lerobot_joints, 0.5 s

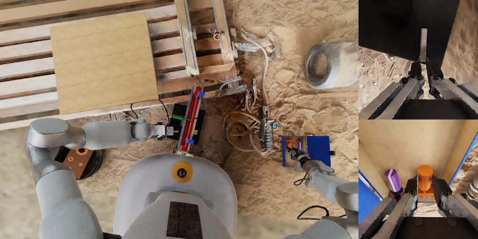R joints -17 35 -109 45 -64 -21 20, 282 -595 17, 42 6 -91, -13 99 1, 22. L joints 13 -49 81 -85 -37 20 6, 282 97 51, 6 -36 -93, -99 -16 -1, 9. Camera 258 37 1233, 8 1 -100, 13 -99 0
{"right_j1.pos": -17.3, "right_j2.pos": 34.6, "right_j3.pos": -109.2, "right_j4.pos": 45.3, "right_j5.pos": -64.3, "right_j6.pos": -20.9, "right_j7.pos": 20.5, "right_grip.pos": 24, "left_j1.pos": 12.6, "left_j2.pos": -49.2, "left_j3.pos": 81.5, "left_j4.pos": -85.1, "left_j5.pos": -37.4, "left_j6.pos": 20.1, "left_j7.pos": 6.0, "left_grip.pos": 10}

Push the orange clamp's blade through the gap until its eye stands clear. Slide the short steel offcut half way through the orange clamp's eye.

{"right_j1.pos": -8.7, "right_j2.pos": 28.1, "right_j3.pos": -112.2, "right_j4.pos": 55.6, "right_j5.pos": -70.0, "right_j6.pos": -20.0, "right_j7.pos": 16.9, "right_grip.pos": 0, "left_j1.pos": 10.5, "left_j2.pos": -46.2, "left_j3.pos": 80.9, "left_j4.pos": -91.1, "left_j5.pos": -37.8, "left_j6.pos": 23.4, "left_j7.pos": 6.0, "left_grip.pos": 0}
